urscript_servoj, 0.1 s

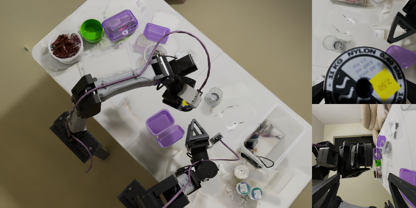R joints -16 92 20 70 -71 90, 322 -125 191, 56 83 -1, -5 2 -100, 81. L joints -24 112 101 -62 25 52, 373 -40 187, 8 -48 -87, -98 -18 1, 72. Camera 73 -186 1379, 18 17 -97, 69 -72 0
servoj([-0.2728, 1.6070, 0.3450, 1.2160, -1.2426, 1.5697]) # right
rq_move(25) # right
servoj([-0.4189, 1.9577, 1.7617, -1.0776, 0.4283, 0.9131]) # left
rq_move(50) # left

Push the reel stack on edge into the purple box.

servoj([-0.2651, 1.6119, 0.3451, 1.2472, -1.2319, 1.5763]) # right
rq_move(27) # right
servoj([-0.4186, 1.9656, 1.7629, -1.0780, 0.4254, 0.9133]) # left
rq_move(96) # left
